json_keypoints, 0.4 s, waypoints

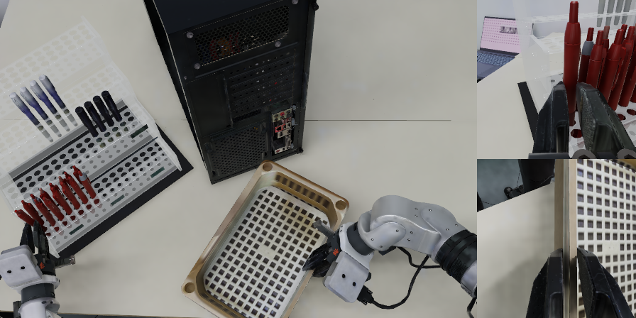R 218 -51 77, -23 61 -76, 42 77 48, 9. L 268 417 109, 95 32 -4, 32 -95 -1, 8. Camera 20 3 868, 45 8 -89, 5 -100 -7
{"right": {"points": [245.9, -124.3, 168.3, 212.4, -62.4, 70.1, 224.5, -40.5, 83.9]}, "left": {"points": [154.0, 378.2, 113.2, 272.1, 403.3, 108.5, 263.0, 430.2, 108.7]}}

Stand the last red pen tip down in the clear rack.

{"right": {"points": [245.5, -124.1, 167.9, 214.6, -58.8, 71.6, 223.0, -43.5, 81.3]}, "left": {"points": [157.5, 377.0, 105.2, 274.1, 406.3, 97.7, 267.7, 425.2, 98.3]}}
